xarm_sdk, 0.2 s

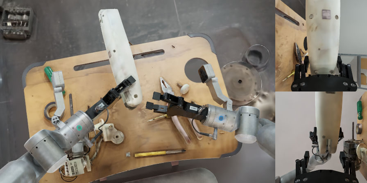R 362 -41 144, 38 91 18, -2 21 -98, 69. L 415 24 147, 54 -81 -25, 3 -27 96, 61. Camera 145 47 991, 28 -6 -96, -19 -98 0
right.set_servo_cartesian([362.4, -40.6, 143.6, -79.3, 5.6, -21.8])
right.set_gripper_position(841)
left.set_servo_cartesian([414.9, 23.9, 146.5, 104.5, -6.9, 31.9])
left.set_gripper_position(746)

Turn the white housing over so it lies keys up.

right.set_servo_cartesian([362.5, -40.5, 143.6, -79.3, 5.6, -21.9])
right.set_gripper_position(850)
left.set_servo_cartesian([415.0, 26.5, 153.2, 99.3, -4.8, 32.4])
left.set_gripper_position(243)
